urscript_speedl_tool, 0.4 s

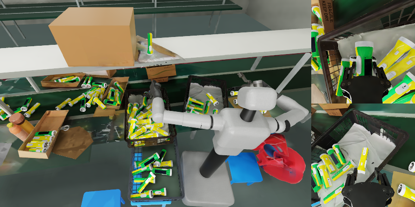R 707 976 1072, -51 67 55, 83 21 51, 50. L -86 1058 1034, -38 82 42, 88 46 -9, 48. Camera 1195, 1 74 67, 100 -1 0

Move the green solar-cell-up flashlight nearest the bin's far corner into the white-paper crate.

speedl(in_tool([0.000, 0.000, 0.000, 0.00, 0.00, 0.00]), a=5) # right
rq_move(77) # right
speedl(in_tool([0.084, 0.089, -0.075, -0.16, 0.27, -0.06]), a=5) # left
rq_move(236) # left
